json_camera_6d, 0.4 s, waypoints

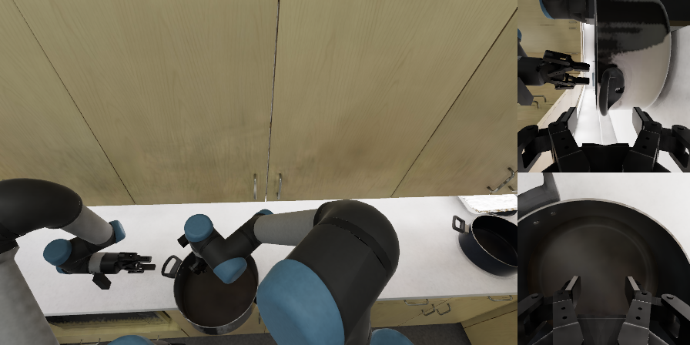R -172 321 909, -4 61 79, 67 -57 48, 50. L -401 335 941, 99 4 9, -10 67 74, 63. Camera 1074, 2 -67 -75
{"right": {"position": [-0.172, 0.321, 0.909], "rotation": [-0.741, -0.547, 0.389, 0.670, -0.570, 0.475], "gripper": 0.050}, "left": {"position": [-0.401, 0.335, 0.941], "rotation": [0.030, 0.745, -0.667, -0.098, 0.666, 0.739], "gripper": 0.063}}

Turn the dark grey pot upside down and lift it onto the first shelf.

{"right": {"position": [-0.074, 0.270, 0.974], "rotation": [-0.856, -0.393, 0.335, 0.516, -0.636, 0.573], "gripper": 0.051}, "left": {"position": [-0.401, 0.334, 0.941], "rotation": [0.030, 0.744, -0.667, -0.098, 0.666, 0.739], "gripper": 0.063}}
